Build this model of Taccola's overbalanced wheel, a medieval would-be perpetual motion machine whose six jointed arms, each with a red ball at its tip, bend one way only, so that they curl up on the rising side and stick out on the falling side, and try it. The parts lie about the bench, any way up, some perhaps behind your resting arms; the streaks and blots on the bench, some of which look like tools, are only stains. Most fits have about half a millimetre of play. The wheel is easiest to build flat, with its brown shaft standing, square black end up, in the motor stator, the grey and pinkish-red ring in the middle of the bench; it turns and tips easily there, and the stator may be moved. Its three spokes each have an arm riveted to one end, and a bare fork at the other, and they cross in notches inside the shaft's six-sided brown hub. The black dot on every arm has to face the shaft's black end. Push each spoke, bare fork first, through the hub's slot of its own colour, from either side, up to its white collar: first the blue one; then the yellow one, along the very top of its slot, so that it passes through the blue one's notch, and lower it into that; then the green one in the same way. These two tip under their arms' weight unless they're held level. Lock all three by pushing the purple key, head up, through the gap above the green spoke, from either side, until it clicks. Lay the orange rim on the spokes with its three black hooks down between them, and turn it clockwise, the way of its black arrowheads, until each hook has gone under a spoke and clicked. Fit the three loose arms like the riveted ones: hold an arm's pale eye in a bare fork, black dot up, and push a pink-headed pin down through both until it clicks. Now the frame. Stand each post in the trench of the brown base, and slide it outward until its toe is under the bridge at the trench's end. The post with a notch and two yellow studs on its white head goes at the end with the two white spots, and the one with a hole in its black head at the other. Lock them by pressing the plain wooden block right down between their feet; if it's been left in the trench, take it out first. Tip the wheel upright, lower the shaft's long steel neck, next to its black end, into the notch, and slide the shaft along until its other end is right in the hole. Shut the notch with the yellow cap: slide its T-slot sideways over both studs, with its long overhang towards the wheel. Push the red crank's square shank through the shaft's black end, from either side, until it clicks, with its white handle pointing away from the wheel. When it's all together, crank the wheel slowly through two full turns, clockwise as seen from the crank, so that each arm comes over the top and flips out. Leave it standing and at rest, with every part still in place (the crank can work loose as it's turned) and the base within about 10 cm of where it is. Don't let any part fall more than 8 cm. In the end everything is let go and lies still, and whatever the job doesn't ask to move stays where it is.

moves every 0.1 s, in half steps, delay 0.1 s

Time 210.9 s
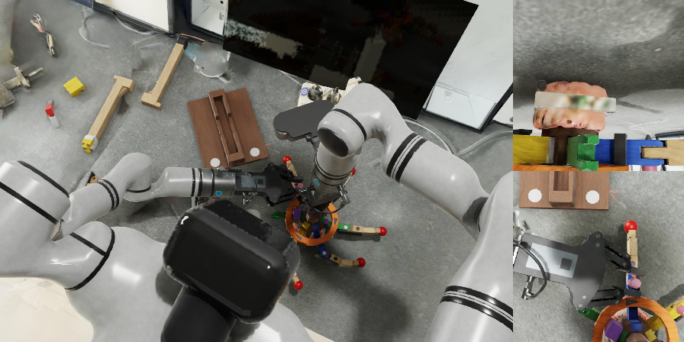C568 R530714317499600501595500531024e568618282 L527730334597524505494503600020e417678298

L496494502504500503494
L497500499502500499491
L500494496501502497492
L503494496499502498494
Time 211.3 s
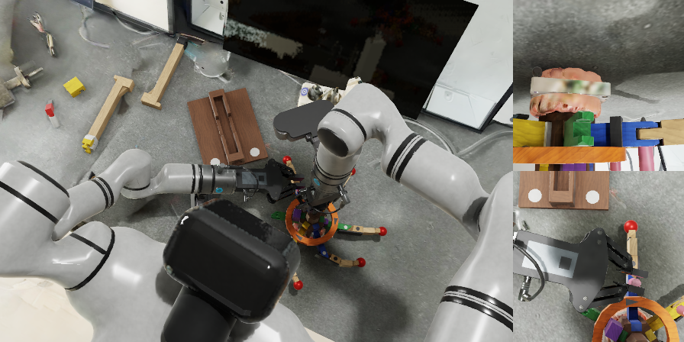C568 R530714317499600501595500531024e568618282 L527728335596526506494501600009e414677298

L503494496499502498495
L501496497
L501496497
L502494499
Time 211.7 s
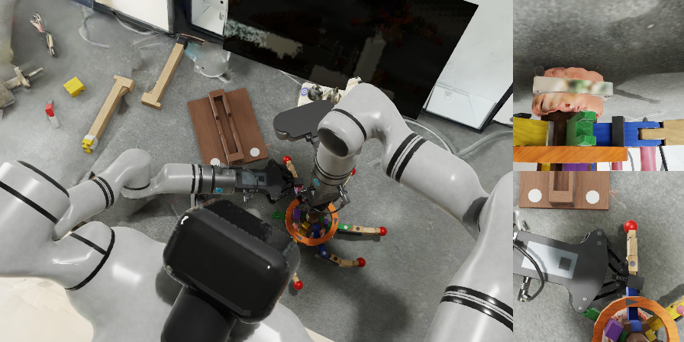C568 R530714317499600501595500531024e568618282 L527728335597526505494501600000e414677298

L502494499
L502494499
L501494497
L501494497
L503494496
L503494496
L503494496
L501496497
L501496497
L501496497
L502496499
L502496499
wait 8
L500506500
L500512500
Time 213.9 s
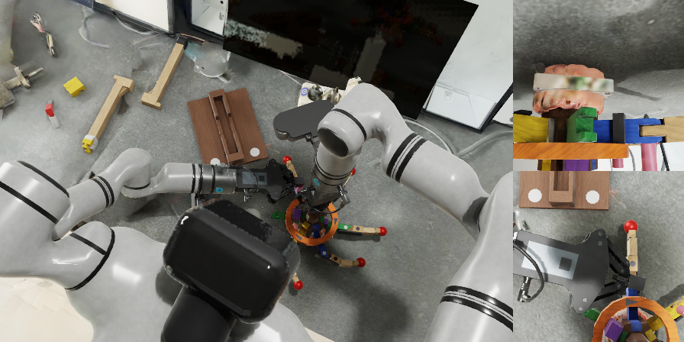C568 R530714317499600501595500531024e568618282 L527728334597525505495501600000e414677299

L499512498
L501510497499500503500
L500514500
L500512500
